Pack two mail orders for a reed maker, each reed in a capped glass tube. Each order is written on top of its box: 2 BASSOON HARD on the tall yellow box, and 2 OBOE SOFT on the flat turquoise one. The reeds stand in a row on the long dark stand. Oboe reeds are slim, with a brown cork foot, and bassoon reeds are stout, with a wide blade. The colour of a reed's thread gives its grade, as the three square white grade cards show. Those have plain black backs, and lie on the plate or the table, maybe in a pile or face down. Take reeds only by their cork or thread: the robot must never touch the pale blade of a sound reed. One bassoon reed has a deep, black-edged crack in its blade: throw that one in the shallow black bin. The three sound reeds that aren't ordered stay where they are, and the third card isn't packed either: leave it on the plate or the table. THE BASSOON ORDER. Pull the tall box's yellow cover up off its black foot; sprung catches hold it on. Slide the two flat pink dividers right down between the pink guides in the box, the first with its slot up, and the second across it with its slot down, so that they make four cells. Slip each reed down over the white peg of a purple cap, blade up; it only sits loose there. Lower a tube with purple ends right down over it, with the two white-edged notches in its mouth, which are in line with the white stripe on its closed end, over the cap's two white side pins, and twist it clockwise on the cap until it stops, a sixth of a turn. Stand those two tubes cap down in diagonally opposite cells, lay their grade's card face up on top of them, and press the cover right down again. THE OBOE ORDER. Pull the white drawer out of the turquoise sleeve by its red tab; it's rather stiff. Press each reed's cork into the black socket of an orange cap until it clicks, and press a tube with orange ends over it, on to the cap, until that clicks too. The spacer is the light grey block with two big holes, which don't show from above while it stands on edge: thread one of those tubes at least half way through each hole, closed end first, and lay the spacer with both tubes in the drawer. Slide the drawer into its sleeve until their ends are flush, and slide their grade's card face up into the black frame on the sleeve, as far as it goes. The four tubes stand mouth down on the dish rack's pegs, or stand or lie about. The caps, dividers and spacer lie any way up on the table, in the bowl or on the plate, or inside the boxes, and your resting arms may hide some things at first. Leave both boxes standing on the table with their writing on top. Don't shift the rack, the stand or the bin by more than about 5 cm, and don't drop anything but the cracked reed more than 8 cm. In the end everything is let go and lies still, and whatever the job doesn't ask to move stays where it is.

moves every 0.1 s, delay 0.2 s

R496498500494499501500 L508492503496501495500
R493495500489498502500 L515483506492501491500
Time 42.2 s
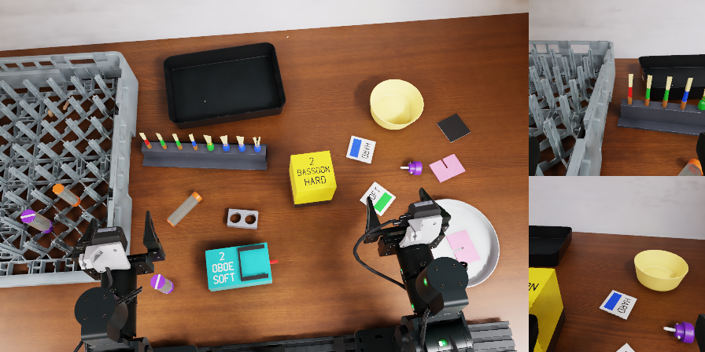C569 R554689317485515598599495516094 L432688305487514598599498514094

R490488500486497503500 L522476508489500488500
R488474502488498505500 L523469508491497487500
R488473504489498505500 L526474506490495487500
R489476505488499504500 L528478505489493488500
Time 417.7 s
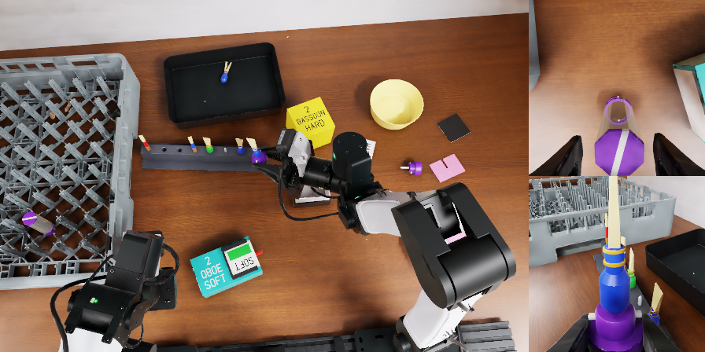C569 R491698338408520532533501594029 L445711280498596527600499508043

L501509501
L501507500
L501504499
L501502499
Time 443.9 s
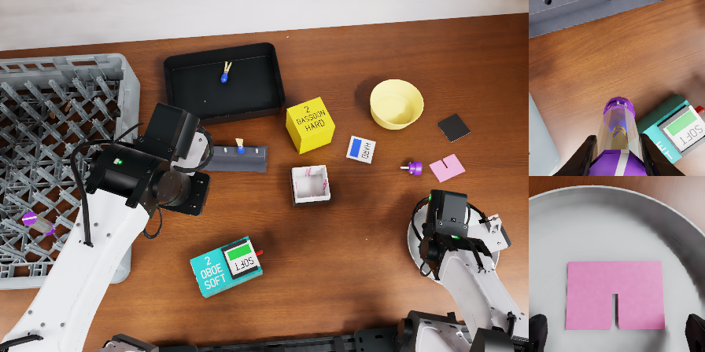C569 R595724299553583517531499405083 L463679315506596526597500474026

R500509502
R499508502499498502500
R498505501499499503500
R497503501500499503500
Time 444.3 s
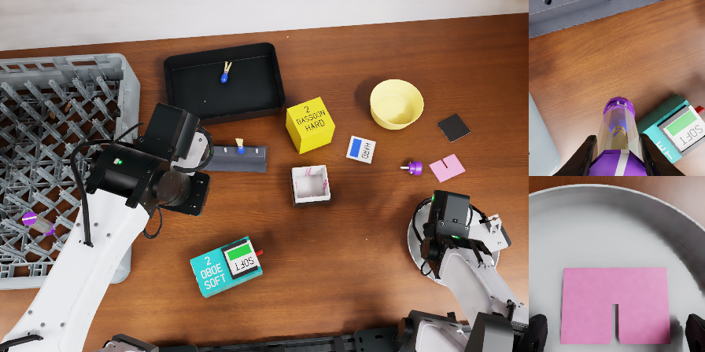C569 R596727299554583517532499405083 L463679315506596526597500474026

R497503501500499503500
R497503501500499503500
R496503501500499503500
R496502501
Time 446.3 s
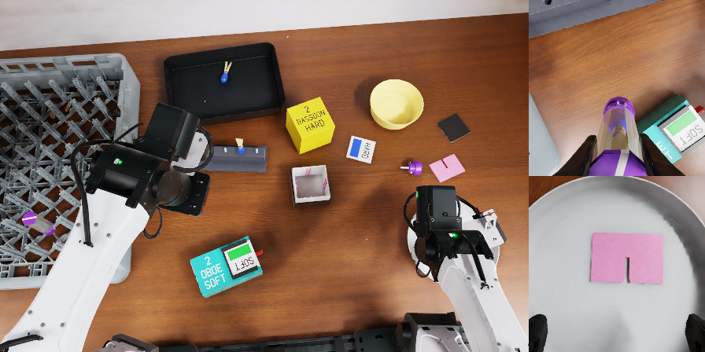C569 R586715298549585519535501406083 L463679315506596526597500474026

R508503499501503497500
R508505496499502497500
R508505496499501496500
R508504497499501496500
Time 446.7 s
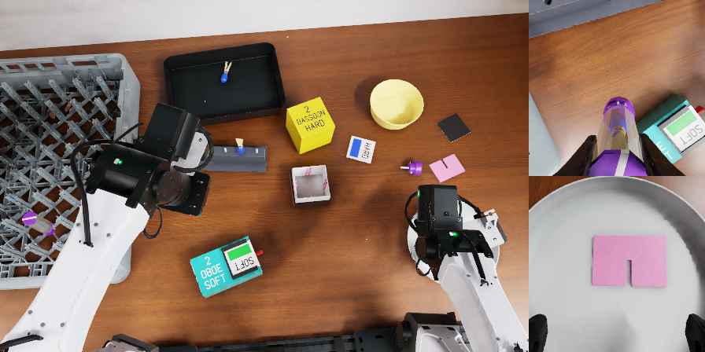C569 R587717299548585519533501406083 L463679315506596526597500474026

R507503497499501496500
R506500498500501496500
R506498499501501496500
R506497500501501496500
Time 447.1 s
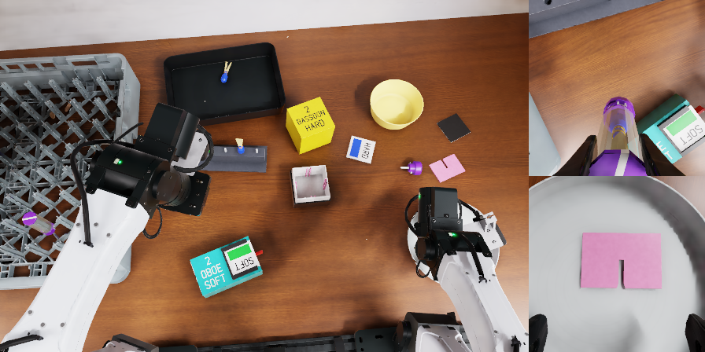C569 R588719298549586517534499406083 L463679315506596526597500474026

R506496500501501496500
R506496500501501497500
R506496500501502497500
R505496501501501497500
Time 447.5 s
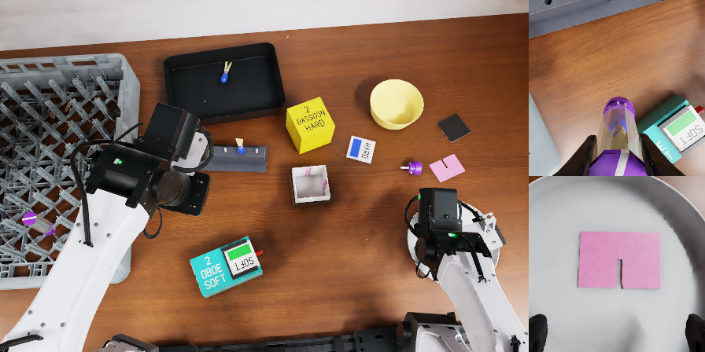C569 R588719297549586517534499406083 L462679315506596526597500474026

R504496501502501497500
R503497501501501497500
R502498500
hold
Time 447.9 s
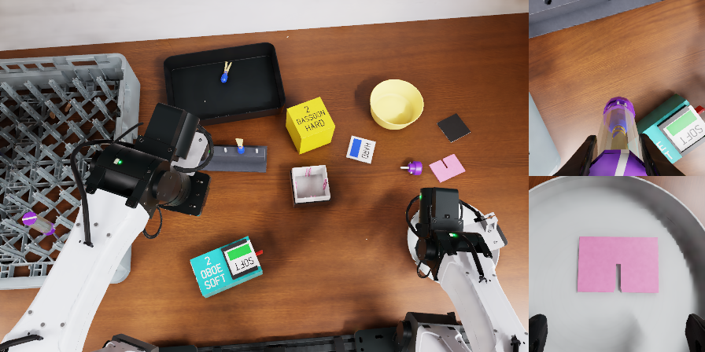C569 R589718298550585517533499406083 L462679315506596526597500474026

hold
hold
hold
hold
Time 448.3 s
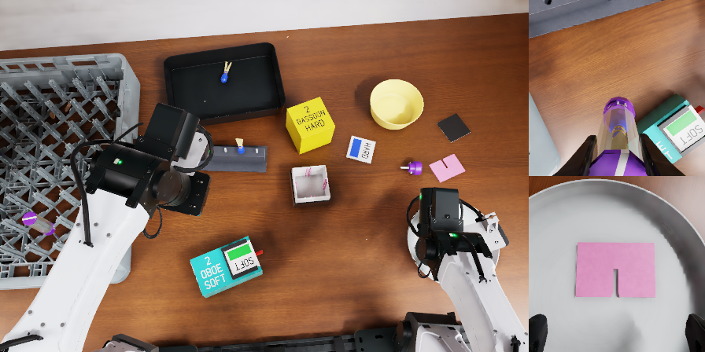C569 R590718297552584516533498406083 L462679315506596526597500474026

R501502501
R502505501
R503508501
R504510499
R503508497497499501500
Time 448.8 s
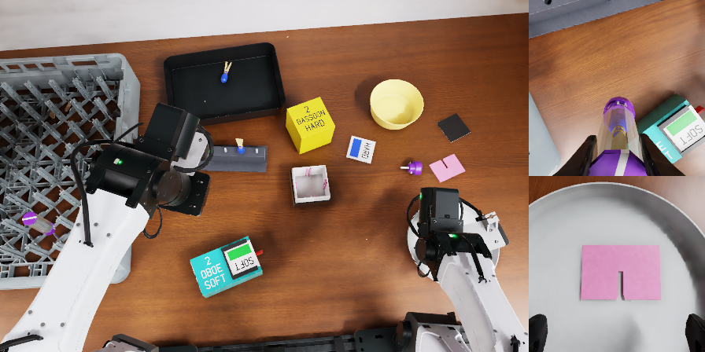C569 R590719299552583519532501405083 L462679315506596526597500474026

R503508497497499501500
R503509499497498501500
R503511500497498501500
R503512499496498502500
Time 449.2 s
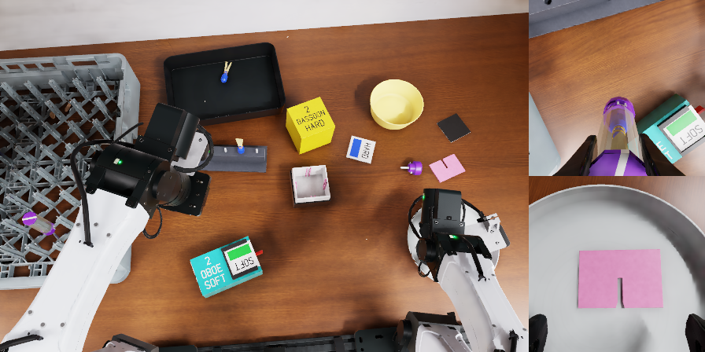C569 R592720299553583519531502405083 L462679315506596526597500474026

R502512498496498502500
R502512498497498502500
R502512499497497502500
R502512499497497502500
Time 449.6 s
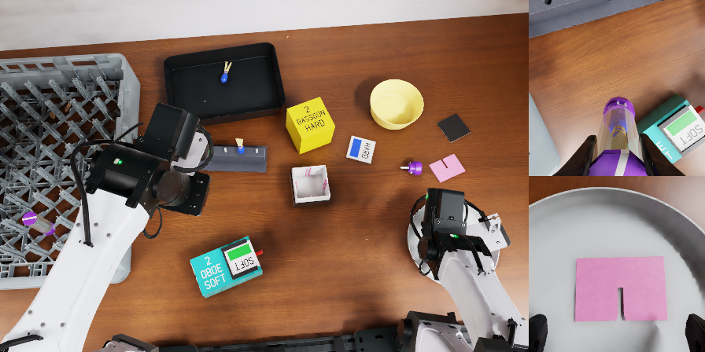C569 R593723300553583518530501405083 L462679315506596526597500474026

R501512499496497502500
R501512498496497502500
R502512499497498502500
R501510498497498503500
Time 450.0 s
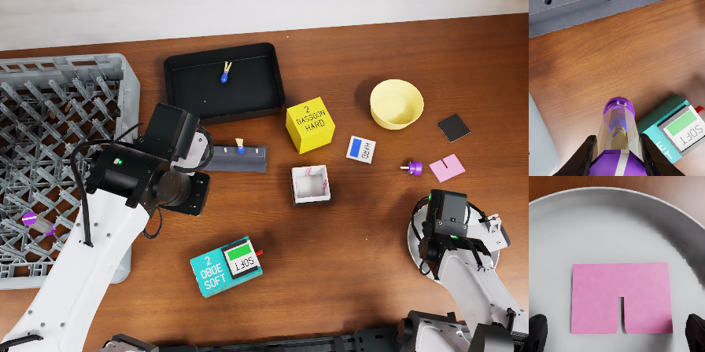C569 R595725300554582518531501405083 L462679315506596526597500474026

R499508498496498503500
R498506498497497503500
R498505499498497502500
R498504500498498502500
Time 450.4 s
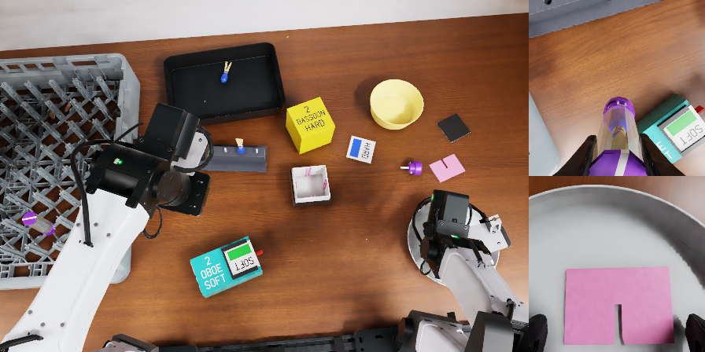C569 R595726300553583517531500405083 L462679315506596526597500474026

R498504499498498502500
R498503499498498502500
hold
R499502500
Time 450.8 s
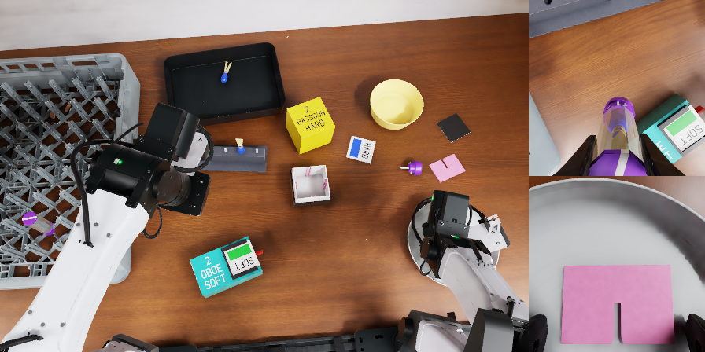C569 R595727300553583517532500405083 L462679315506596526597500474026

R500500500500500500500
hold
hold
hold
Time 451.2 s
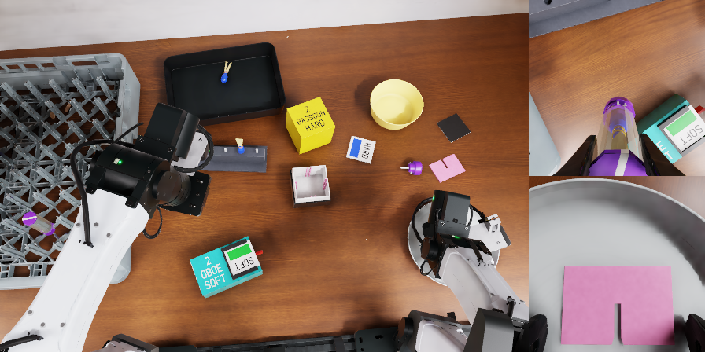C569 R595727300553583517532499405083 L462679315506596526597500474026

R500500500500500500494
R500500500500500500494
R500500500500500500488
R500500499500500500488
R500500499500500500488
R500500499500500500488
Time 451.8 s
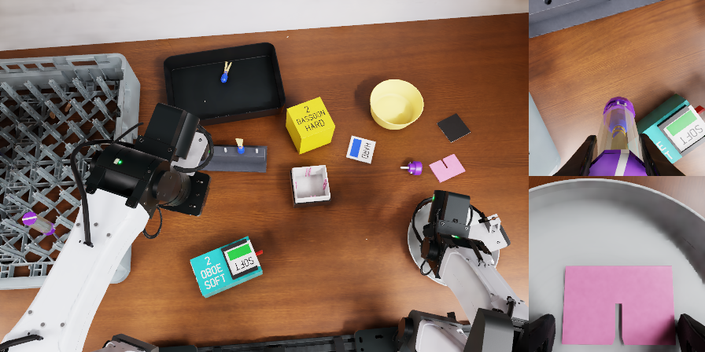C569 R595727300552583518532500405068 L462679315506596526597500474026

R500500499500500500488
R500500499500500500488
R500500499500500500494
R500500499500500500494
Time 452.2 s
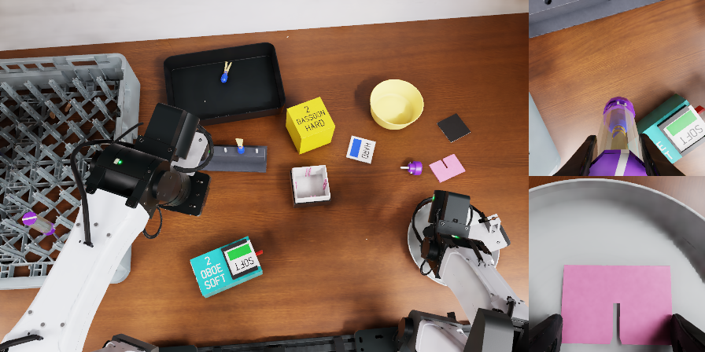C569 R595727300552583518532500405064 L462679315506596526597500474026

R500500499500500500494
R500500500500500500504
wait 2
R500487502
R501474504502500500500
R494467515505499504500
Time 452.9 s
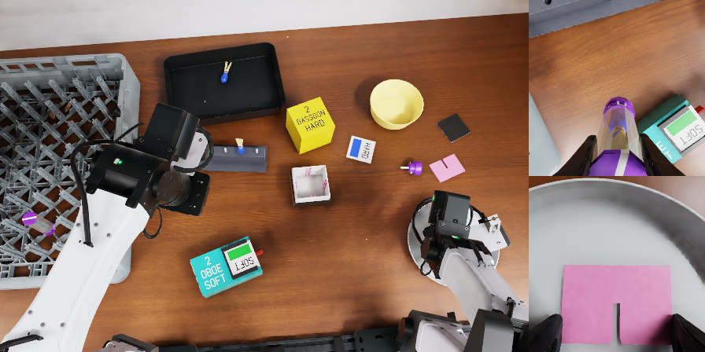C569 R595727299552584517532499405064 L462679315506596525597500474026

R487463529509498508500
R476469535508497515500
R466476537507497521500
R460481538506498525500
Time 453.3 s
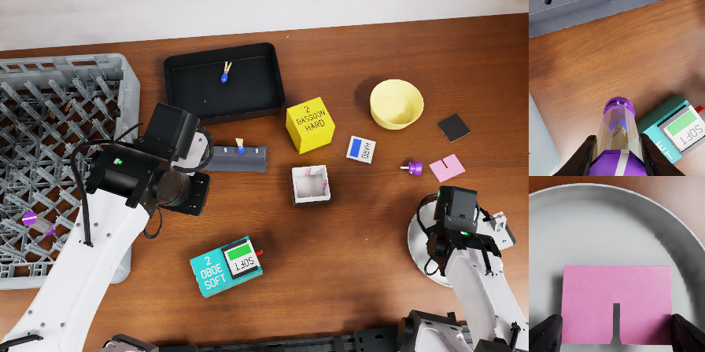C569 R592719299545588515534498406064 L462679315506596525597500474026

R456484536505499527500
R453485535504500528500
R451484534503500528500
R463487527503501521500
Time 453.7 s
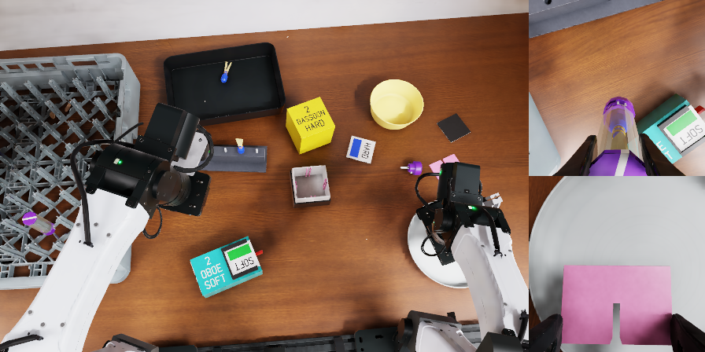C569 R581715307522596516535508407064 L462679315506596525597500474026

R462486525503501521500
R458485525500501523500
R465486523501501518500
R463485524500502520500
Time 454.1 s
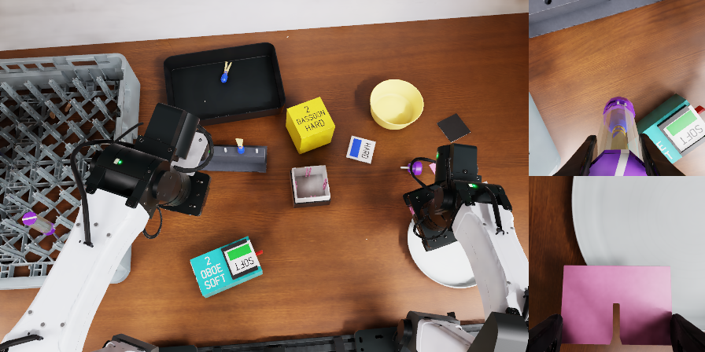C569 R570713312501599514533513406064 L462679315506596525597500474026

R458483522498502522500
R466485521499502518500
R462484521499502520500
R458482521496503522500
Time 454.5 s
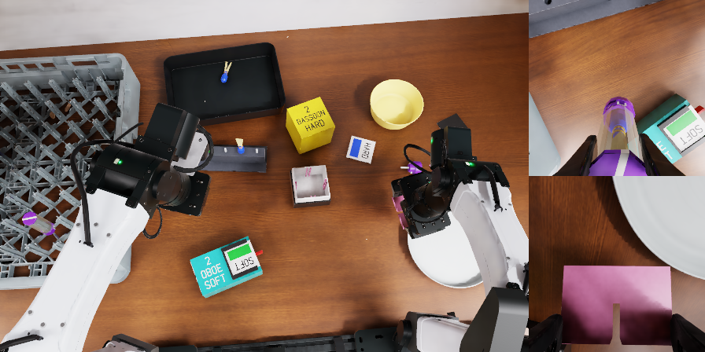C569 R561710316482598511529515406064 L462679315506596525597500474026

R451478525495503526500
R449476526494503527500
R462480520496503520500
R462479520496503521500
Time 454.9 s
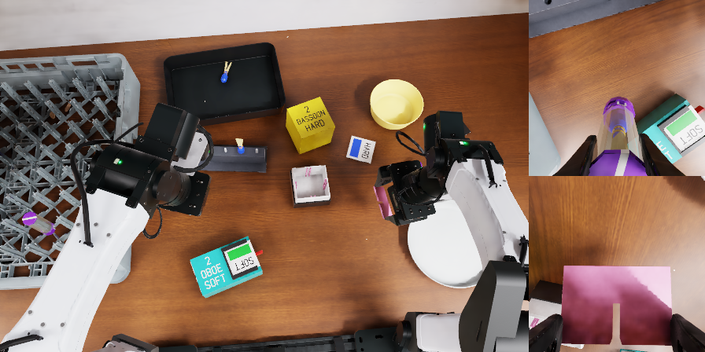C569 R550706320463593504524514404064 L462679315506596525597500474026

R459477521494503522500
R465481520496502518500
R463479521495502519500
R461476522493503522500
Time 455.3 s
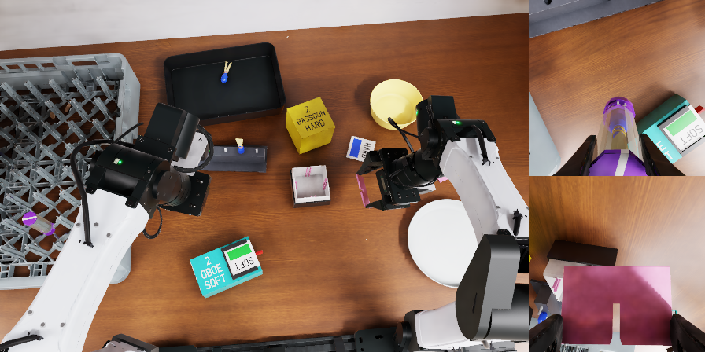C569 R541702325447585500519512403064 L462679315506596525597500474026

R456476525491503525500
R454478523489503526500
R465482516492502520500
R467490512490502519500
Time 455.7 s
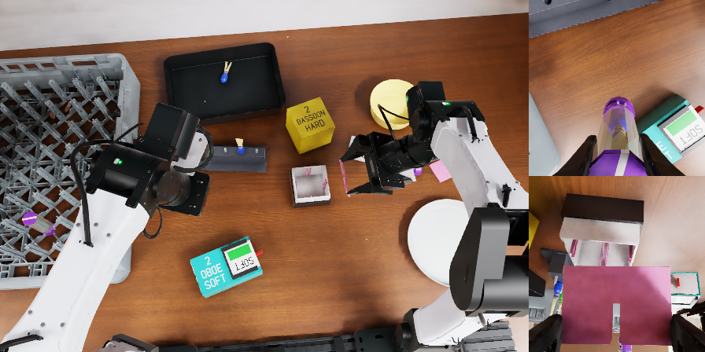C569 R531698330431573495514507401064 L462679315506596525597500474026

R469496509488502518500
R472498508489501515500
R479501506492501511500
R485501507496501508500
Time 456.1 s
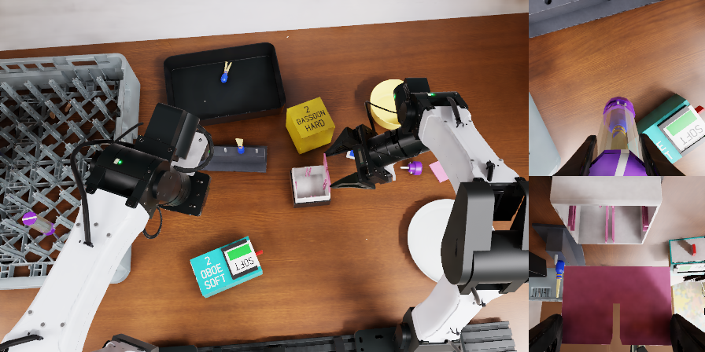C569 R525699332421561488512496401064 L462679315506596525597500474026

R488503506497500506500
R489506504497500504500
R490507503498500504500
R490507502497500504500
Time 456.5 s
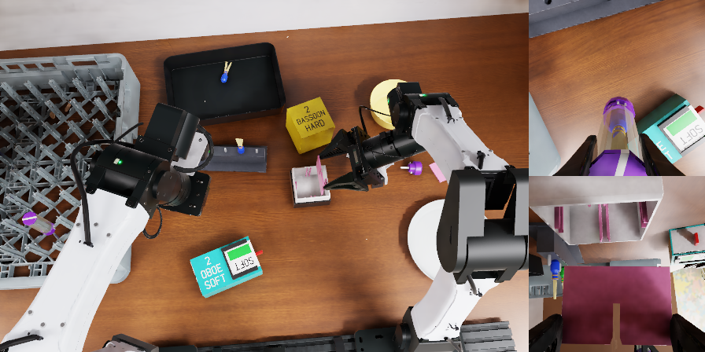C569 R523701332419557487511493401064 L462679315506596525597500474026

R490510499495500504500
R490511498495500503500
R490508498496499503500
R491505499496499503500
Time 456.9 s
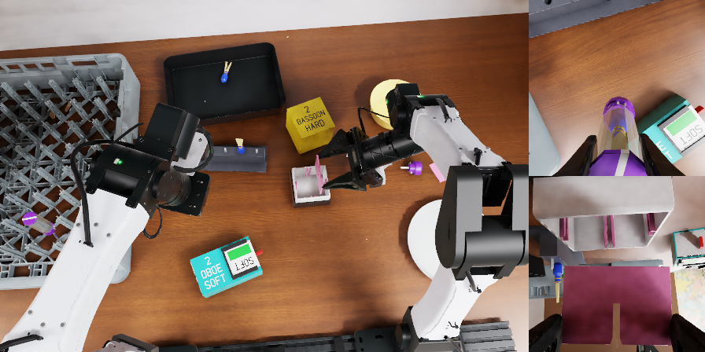C569 R523703333418556487511494401064 L462679315506596525597500474026

R491503500497499503500
R491502501498500503500
R491501501498500503500
R491501500498499503500
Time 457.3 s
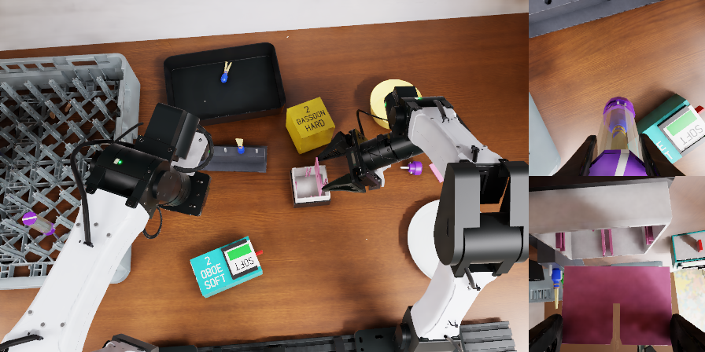C569 R523704332418556487511492401064 L462679315506596525597500474026

R493501500498500502500
R495500501
R498498501
hold
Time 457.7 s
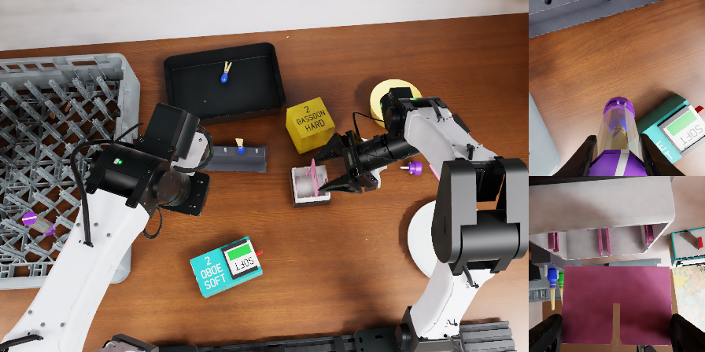C569 R521704332417554485512491401064 L462679315506596525597500474026

hold
hold
R500502501
R499504501502500499500
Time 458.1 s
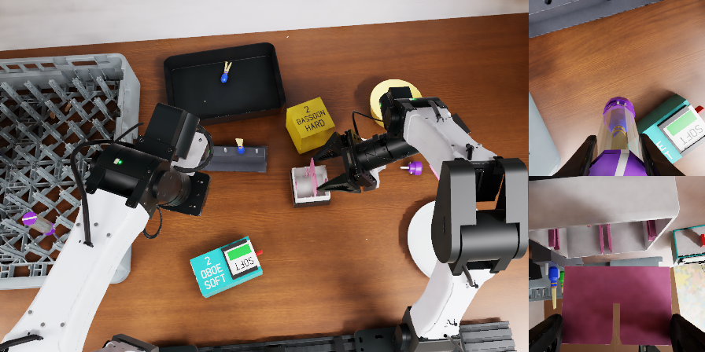C569 R521704332417554485511490401064 L462679315506596525597500474026

R499505502
R500506500
R501507500
R501508500
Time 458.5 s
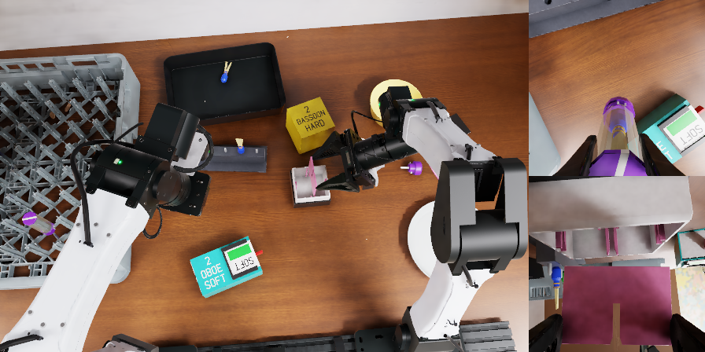C569 R520705333417554487511493401064 L462679315506596525597500474026

R501508499
R501507499
R501505498
R501505499
